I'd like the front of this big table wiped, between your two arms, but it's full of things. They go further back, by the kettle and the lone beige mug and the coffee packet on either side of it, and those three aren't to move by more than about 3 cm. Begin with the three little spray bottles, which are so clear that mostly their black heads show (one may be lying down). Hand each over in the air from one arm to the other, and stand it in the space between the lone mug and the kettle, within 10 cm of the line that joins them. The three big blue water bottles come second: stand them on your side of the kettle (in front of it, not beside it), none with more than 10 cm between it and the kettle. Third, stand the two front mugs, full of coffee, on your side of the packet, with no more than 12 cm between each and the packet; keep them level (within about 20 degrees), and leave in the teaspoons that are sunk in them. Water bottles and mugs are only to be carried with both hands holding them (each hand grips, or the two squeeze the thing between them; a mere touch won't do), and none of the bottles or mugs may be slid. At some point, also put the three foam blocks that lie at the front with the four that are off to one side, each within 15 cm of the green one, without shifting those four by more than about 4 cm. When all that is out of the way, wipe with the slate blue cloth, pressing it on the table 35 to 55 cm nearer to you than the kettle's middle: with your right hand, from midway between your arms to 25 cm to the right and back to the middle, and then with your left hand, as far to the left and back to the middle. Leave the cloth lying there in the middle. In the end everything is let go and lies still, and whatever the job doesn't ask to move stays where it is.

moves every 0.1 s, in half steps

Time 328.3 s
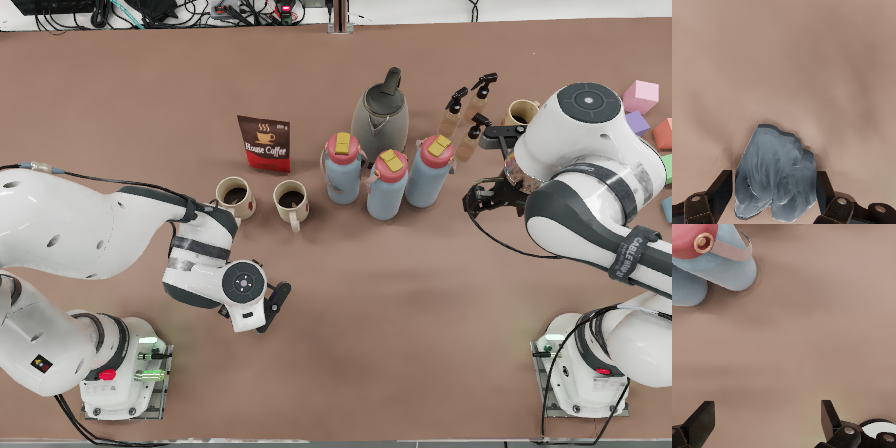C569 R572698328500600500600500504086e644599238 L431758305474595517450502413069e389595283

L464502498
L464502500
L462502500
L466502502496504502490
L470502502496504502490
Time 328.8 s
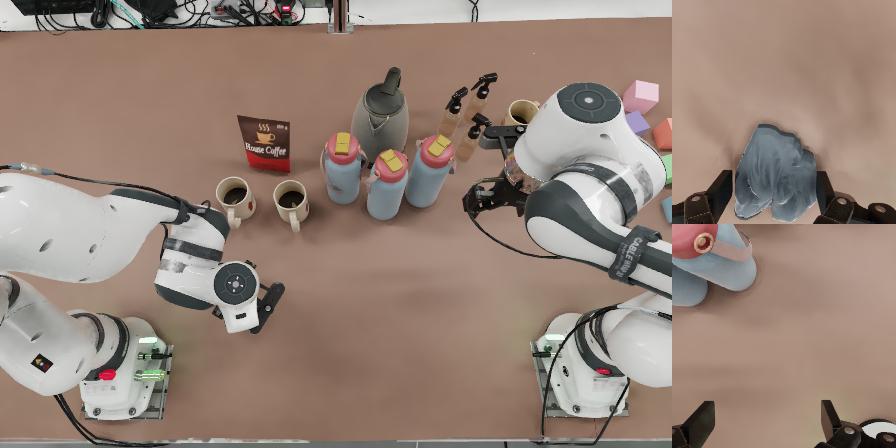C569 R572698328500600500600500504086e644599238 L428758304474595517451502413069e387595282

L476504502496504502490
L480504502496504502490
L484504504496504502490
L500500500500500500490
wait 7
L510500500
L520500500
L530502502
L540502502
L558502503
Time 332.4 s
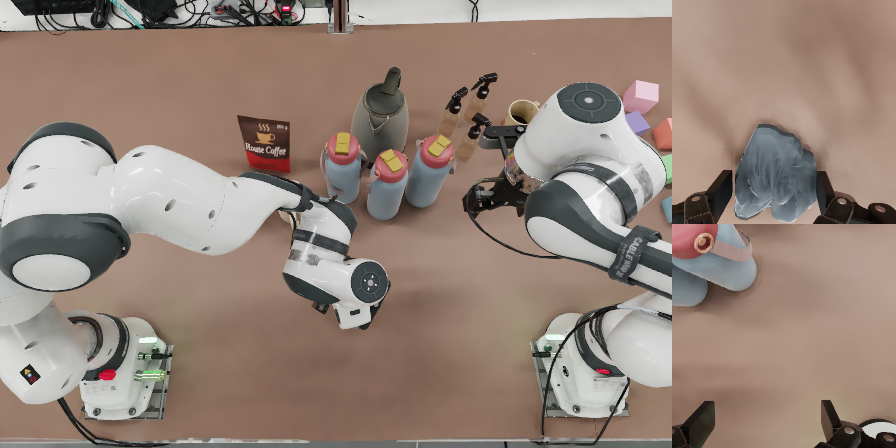C569 R572698328500600500600500504086e644599238 L486758308475595521450505414069e415614300

L558532493492496504490
L554532493492498502490
L548532493492498502490
L542532492492498502490
L540534490492498504490
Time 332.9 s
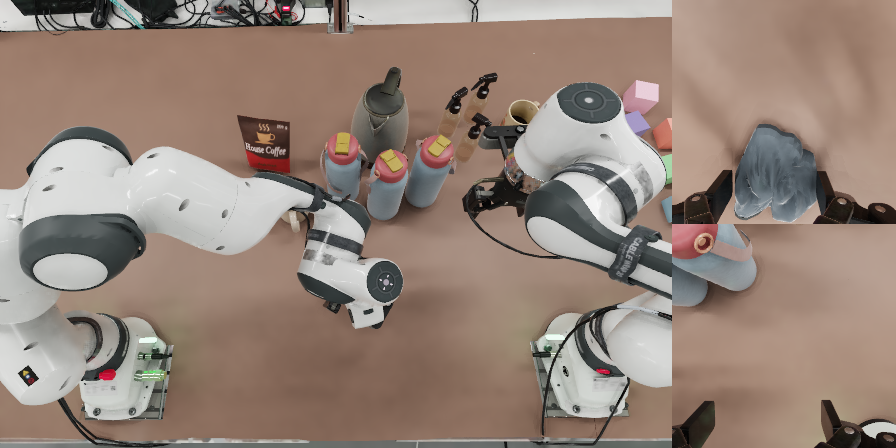C569 R572698328500600500600500504086e644599238 L492758308475595521450506414069e418617301

L538534490492498504490
L540534490492498504490
L536534490490498502490
L530534490490498502490
L522534490490500502490
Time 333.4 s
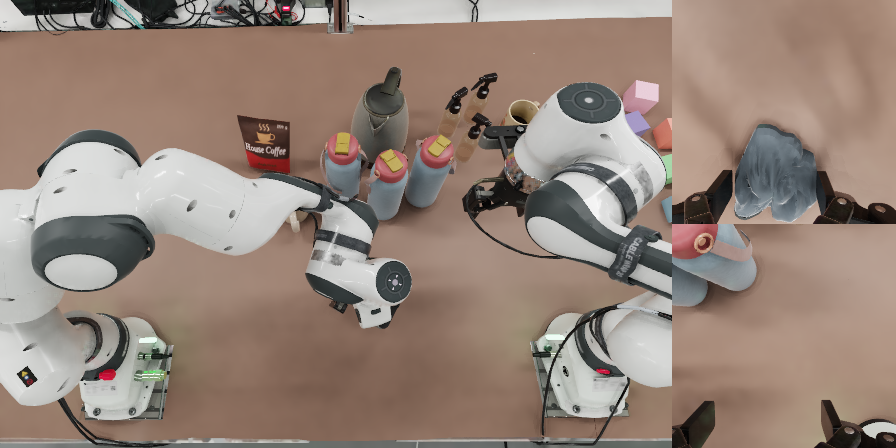C569 R572698328500600500600500504086e644599238 L495758309475594521450506413069e420619301

L518534490490500504490
L518534490490500504490
L500500500500500500490
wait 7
L500500500500500500516
L500500500500500500516
L500500500500500500516
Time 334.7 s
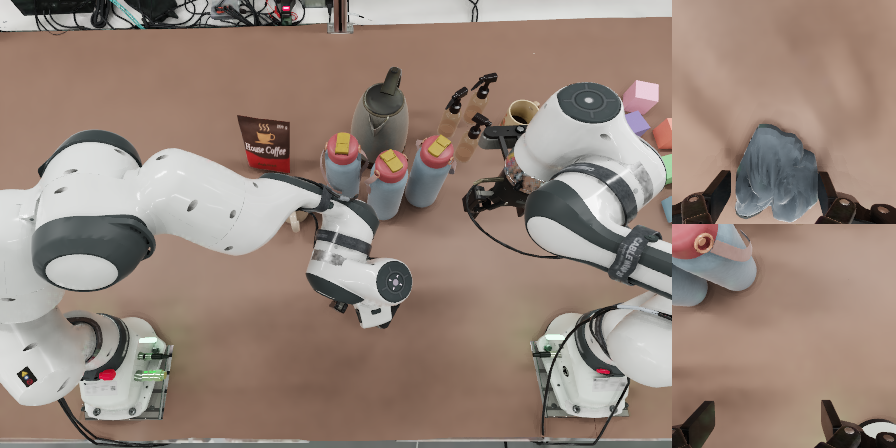C569 R572698328500600500600500504086e644599238 L495758309475594521450506413078e420619301

L500500500500500500514
hold
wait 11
L502494498
L504488496
L506472492
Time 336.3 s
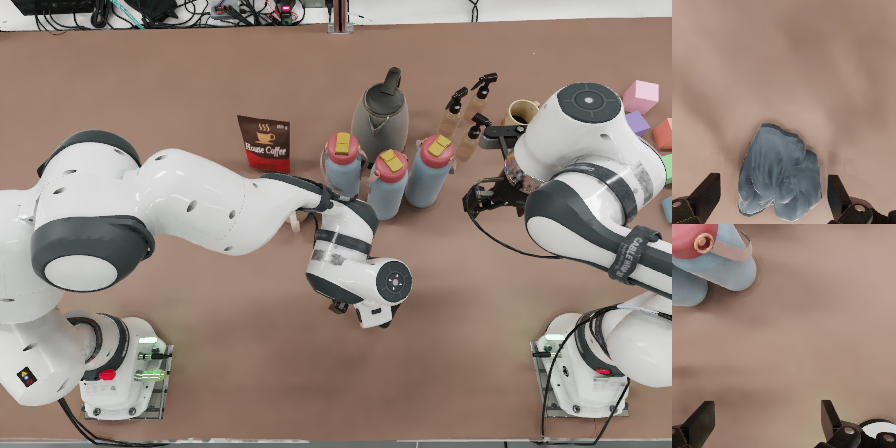C569 R572698328500600500600500504086e644599238 L496758309475595521450507413085e419618301

L510456488
L512432484
L512412480
L506392480
L502378484496500504500
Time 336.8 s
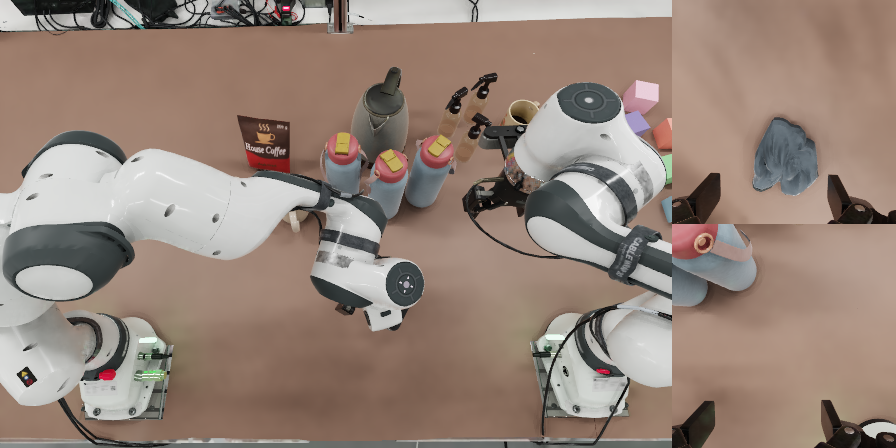C569 R572698328500600500600500504086e644599238 L500744306476594523452509413085e416614297

L496378490494502506500
L490384494494504506500
L488406498492504504500
L486424498492502504500
L486450498492502504500
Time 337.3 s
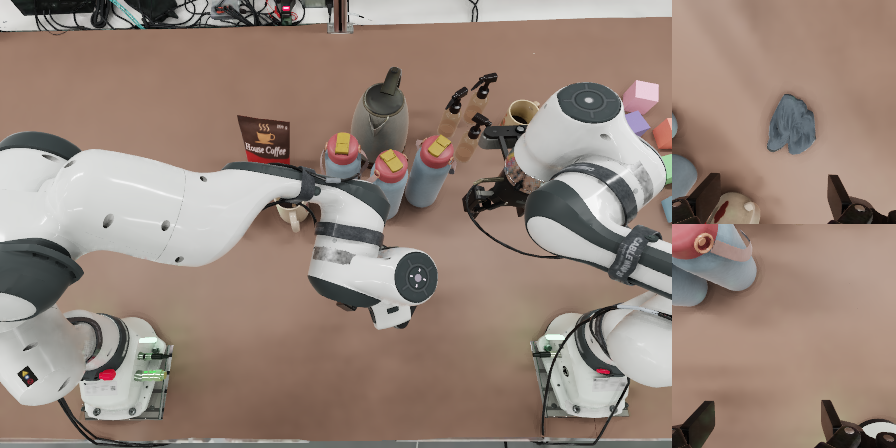C569 R572698328500600500600500504086e644599238 L501724306477594525452511413085e409606291

L486468498490502506500
L488486496490502506500
L490496494490502506500
L492500494490502506500
L492500494490502506500
L492500494490502504500
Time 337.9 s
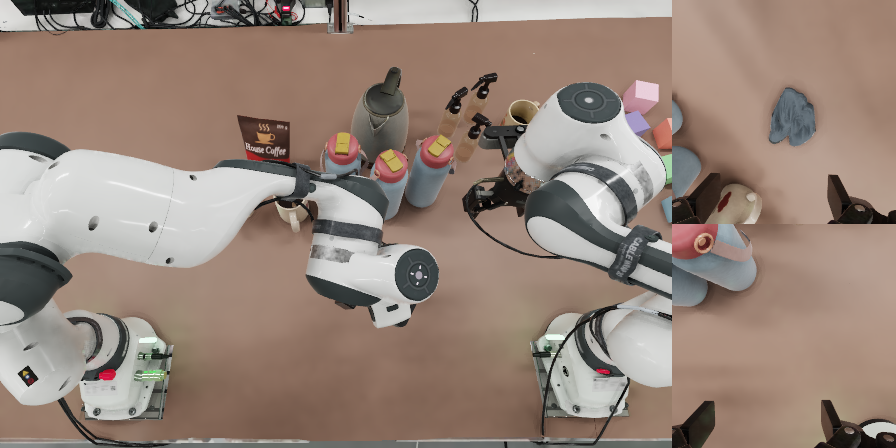C569 R572698328500600500600500504086e644599238 L500722306476594525452510413085e408605290

L494500494490502504500
L496500496492502504500
L498500500494502502500
hold
L502504498
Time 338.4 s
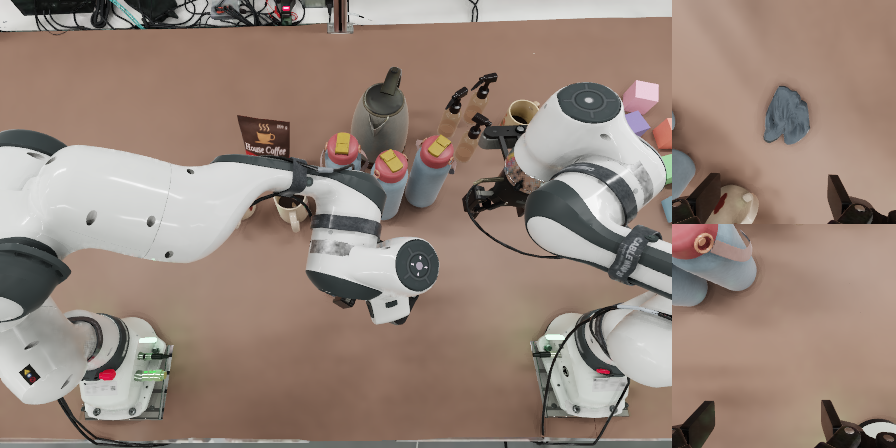C569 R572698328500600500600500504086e644599238 L499721306475594521451506413085e407605291

L502504498
L502504498
L502504498
L502504498
L502504498
L502504498
L502504498
L502504500
L502504500
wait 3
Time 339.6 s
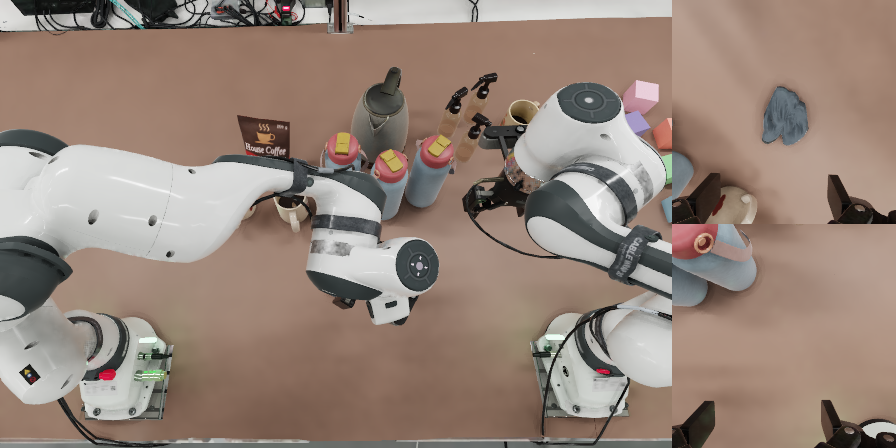C569 R572698328500600500600500504086e644599238 L499722305475594521450506413085e408605291

hold
hold
hold
hold
hold
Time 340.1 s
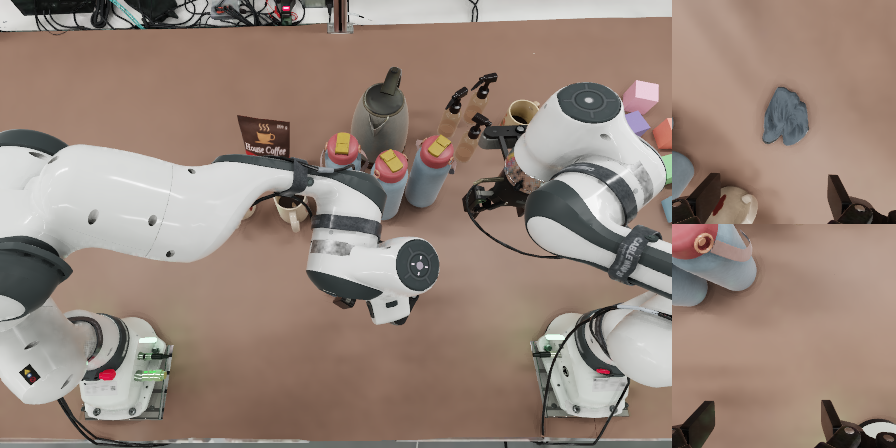C569 R572698328500600500600500504086e644599238 L499721305475594521450506413085e408605291

hold
hold
hold
hold
hold
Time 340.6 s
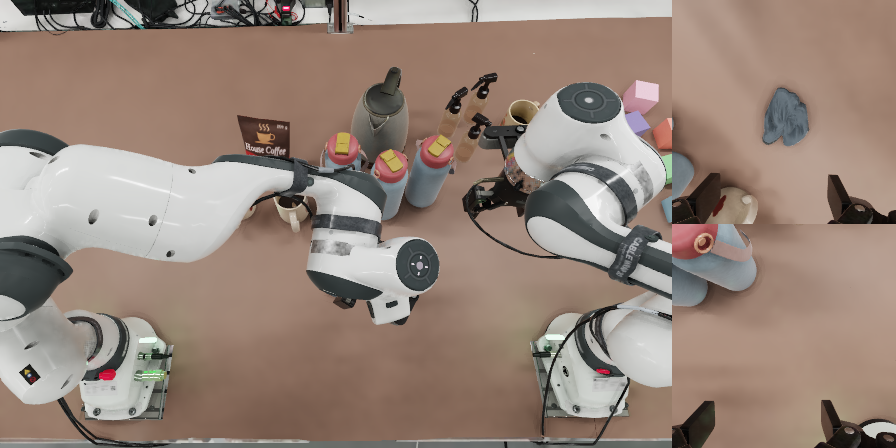C569 R572698328500600500600500504086e644599238 L499722305475595521450506413085e408605291

done
